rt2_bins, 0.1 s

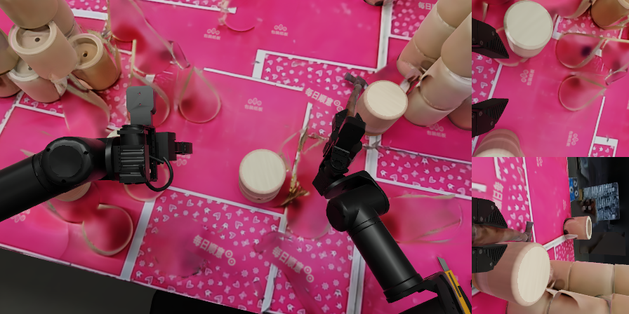R 670 -252 119, 86 -24 -45, -27 -96 -1, 25. L 460 201 245, 30 6 -95, 19 -98 0, 62. Camera 214 5 1021, 31 5 -95, 14 -99 0

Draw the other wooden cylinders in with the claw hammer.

0 124 127 128 128 127 123 255 128 128 128 128 128 128 109
